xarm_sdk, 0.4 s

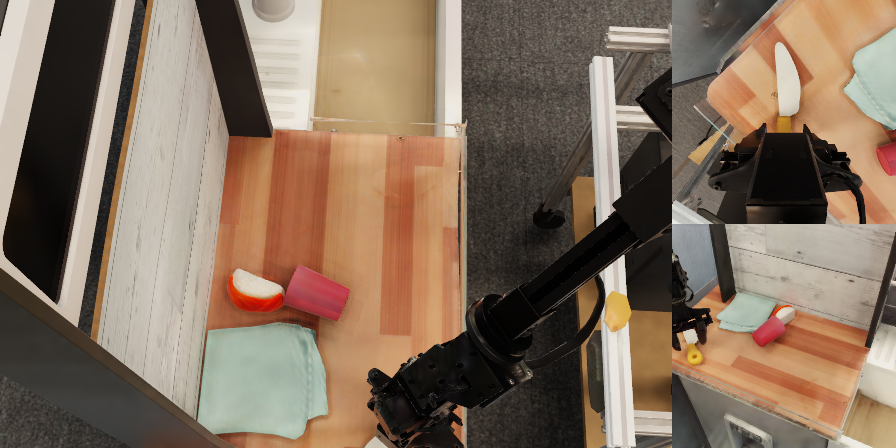R 263 202 32, 0 0 -100, 80 -60 0, 34. Camera 317 322 782, 4 -37 -93, -100 -10 0
arm.set_servo_cartesian([262.8, 201.5, 32.5, -180.0, 0.1, 53.1])
arm.set_gripper_position(577)

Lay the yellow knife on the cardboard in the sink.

arm.set_servo_cartesian([260.2, 199.7, 14.9, -179.9, 0.4, 53.1])
arm.set_gripper_position(108)
